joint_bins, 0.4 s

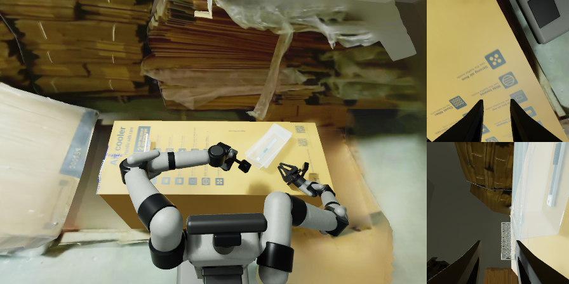R joints -9 61 -28 -64 110 42 -65, 440 -337 99, 73 68 2, 2 1 -100, 33. L joints -64 27 -74 -118 -19 49 -77, 374 -45 222, 3 -6 -100, -86 51 -6, 26. Camera -155 47 1221, 55 -3 -83, -2 -100 2

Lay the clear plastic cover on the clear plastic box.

128 129 128 126 129 128 129 94 128 128 128 128 128 128 128 75
